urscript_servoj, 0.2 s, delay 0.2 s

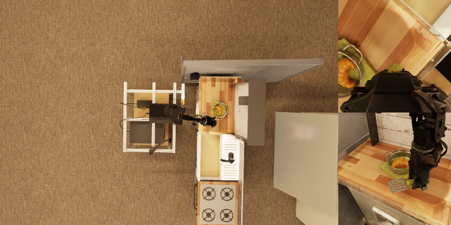R joints -13 3 36 2 52 38, 252 -65 61, 0 1 -100, -79 -61 0, 21. Camera 20 47 2026, -2 -3 -100, 100 2 -2
servoj([-0.2194, 0.0463, 0.6355, 0.0413, 0.8996, 0.6687])
rq_move(146)

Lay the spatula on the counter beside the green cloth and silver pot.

servoj([-0.3279, 0.1277, 0.6312, 0.0421, 0.8141, 0.6126])
rq_move(183)
